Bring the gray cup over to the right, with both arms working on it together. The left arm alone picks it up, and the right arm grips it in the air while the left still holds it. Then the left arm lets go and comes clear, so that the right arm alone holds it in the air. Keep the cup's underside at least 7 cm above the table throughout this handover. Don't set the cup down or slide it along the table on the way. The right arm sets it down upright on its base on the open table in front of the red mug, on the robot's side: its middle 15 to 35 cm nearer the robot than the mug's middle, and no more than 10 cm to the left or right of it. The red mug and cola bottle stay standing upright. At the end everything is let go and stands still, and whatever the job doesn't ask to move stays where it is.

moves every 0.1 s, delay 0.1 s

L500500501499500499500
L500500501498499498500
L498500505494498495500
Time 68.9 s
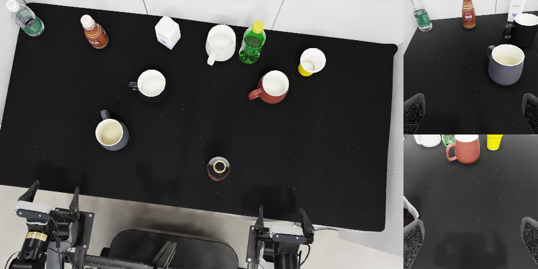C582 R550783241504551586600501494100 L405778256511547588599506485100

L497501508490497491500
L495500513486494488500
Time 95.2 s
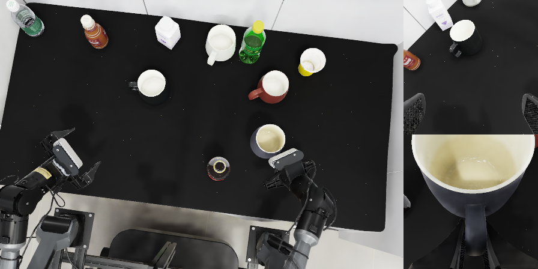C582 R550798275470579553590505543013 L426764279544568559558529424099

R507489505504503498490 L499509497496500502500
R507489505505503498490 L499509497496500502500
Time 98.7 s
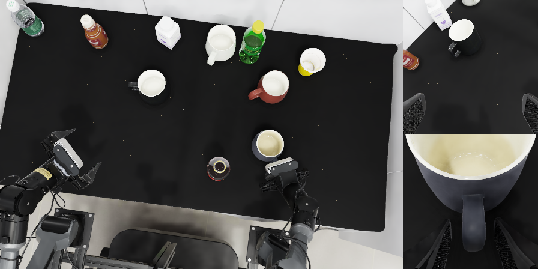C582 R553821273478577559594502533043 L426764279544568558558528423099

R506495493502501500500 L498508498496501502500
R508490486503501500500 L498508498496501502500
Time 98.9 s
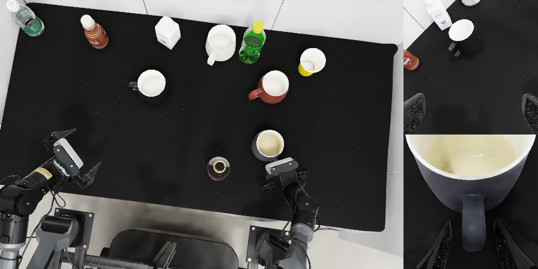C582 R553821273478577559595502533043 L426764279544568558558528423099

R510478478503501498500 L498508498496501502500
R512470473503500496500 L498508498496501502500
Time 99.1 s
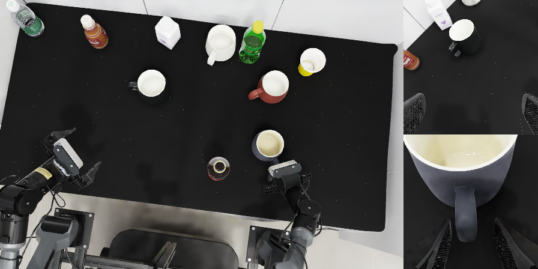C582 R555819271479576562595501531043 L426764279544568558558528423099

R513468462499505492500 L499508498496501502500
R515468455496508488500 L499508497496501502500
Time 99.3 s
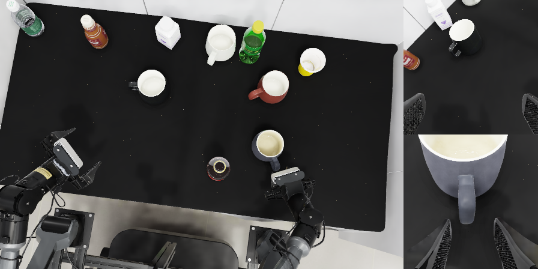C582 R556814266482575563595497531043 L426764279544568558558529423099

R511478464494509490500 L498508497496500502500
R507488476494506494500 L498508498496500502500
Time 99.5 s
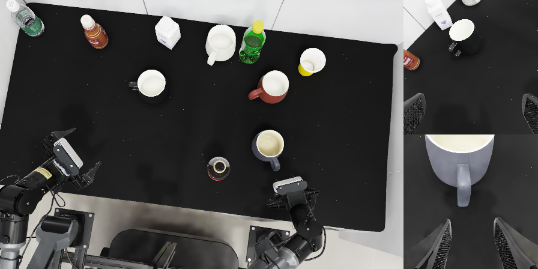C582 R559809260490577564596491526043 L426764279544568558558529423099

R505494485496505496500 L498508498496500502500
R507494489498506495500 L498508498496501502500
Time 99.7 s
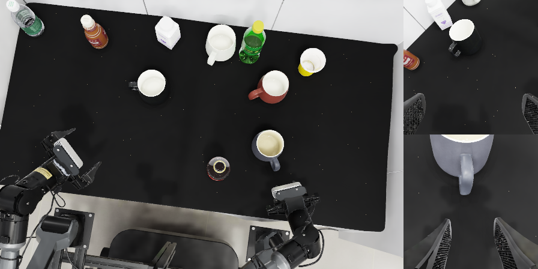C582 R559807256493579562596488525043 L426764279544568558558528423099

R505494490498505496500 L498508498496501502500
R505495493498503497500 L498508498496501502500
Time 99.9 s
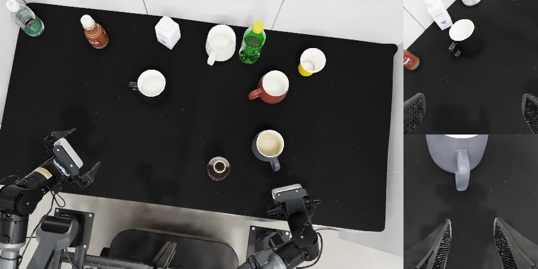C582 R559807255497579561596486523043 L426764279544568558558528423099

R504496496499502498500 L499508497496501502500
R505496497 L499508497496501502500
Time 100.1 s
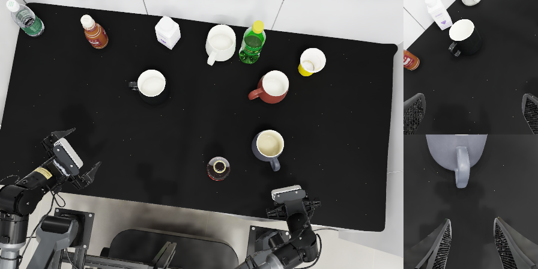C582 R559807254498579561597486522043 L426764279544568558558528423099

R505496498 L498508498496500502500
R504496498 L498508498496500502500
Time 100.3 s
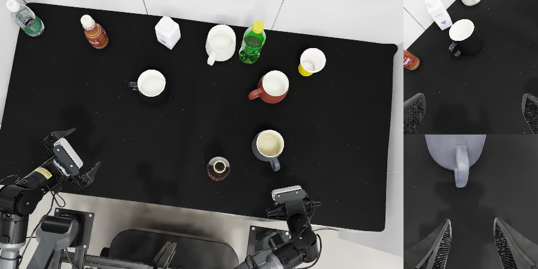C582 R559807254498580561597486521043 L426764279544568558558528423099

R504496498 L498508498496500502500
R504496498 L498508498496501502500
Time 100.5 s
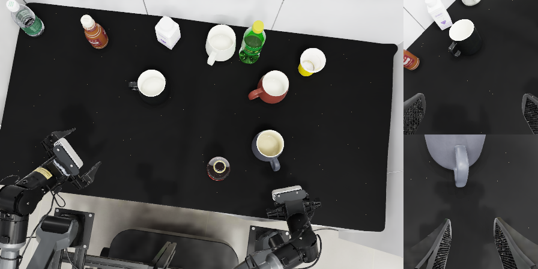C582 R559807254498580560597486521043 L426764279544568558558528423099

R504496499 L498508498496501502500
R503496499 L498508498496501502500
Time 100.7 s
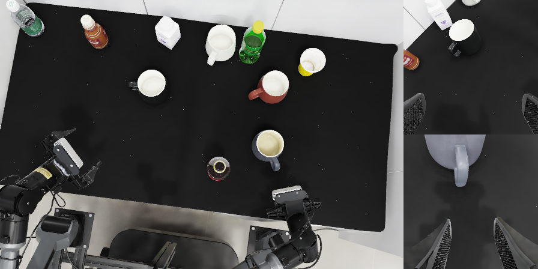C582 R560807254498580560597486521043 L426764279544568558558528423099

R504496499 L498508498496501502500
R504496499 L498508497496500502500
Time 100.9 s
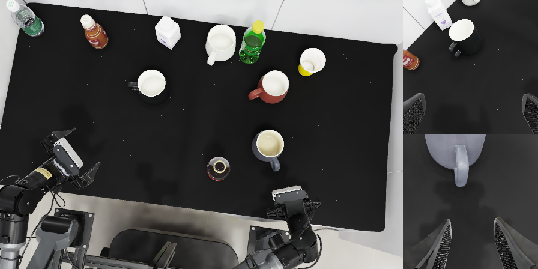C582 R559807254498580560597486521043 L426764279544568558558528423099

R504496499 L498508497496500502500
R504496499 L498508498496500502500
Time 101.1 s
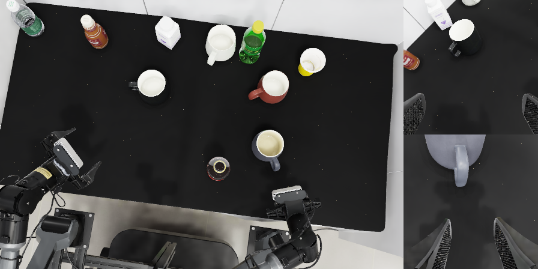C582 R559807254498580560597486521043 L426764279544568558558528423099

R504496499 L498508498496501502500
R504496499 L498508498496501502500
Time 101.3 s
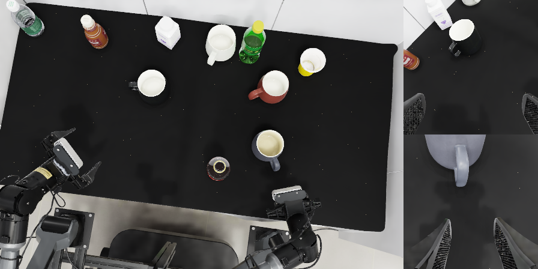C582 R560806254498580561597486521043 L426765279544568558558528423099

R504497499 L498508498496501502500
R504497499 L499508497496501502500
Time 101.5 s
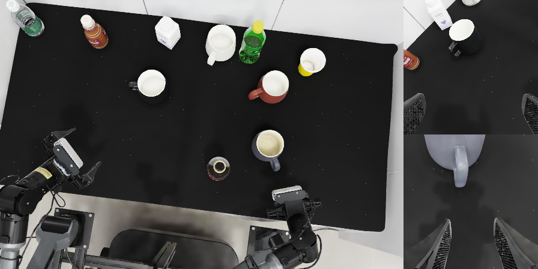C582 R560806254498579561597486521043 L426765279544568558558528423099

R503497499 L499508497496501502500
R503497499 L498508498496500502500
R503497498 L498508498496500502500
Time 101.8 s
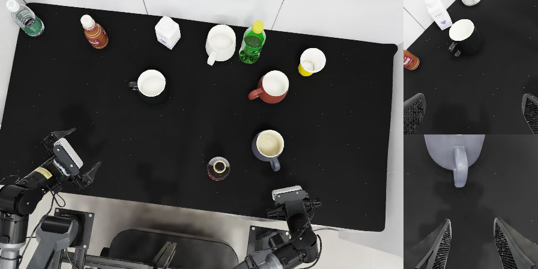C582 R560806254499579561597486521043 L426764279544568558558528423099

R503498498 L498508498496500502500
R503498499 L498508498496501502500
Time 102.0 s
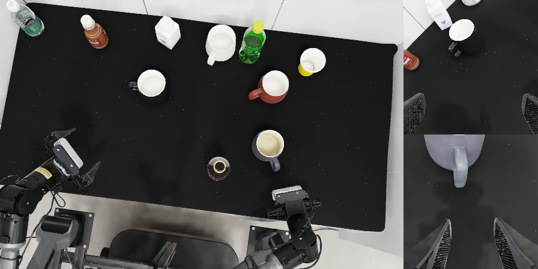C582 R560806254499579561597486521043 L426764279544568558558528423099

R503498499 L498508498497501502500
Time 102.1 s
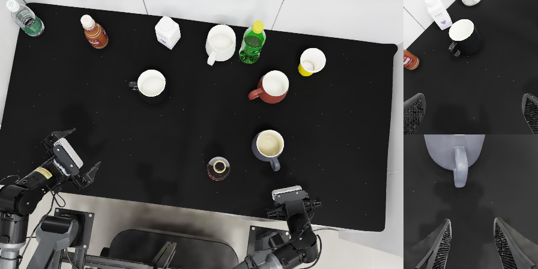C582 R560806254499579561597486521043 L426765279544568558558528423099

done
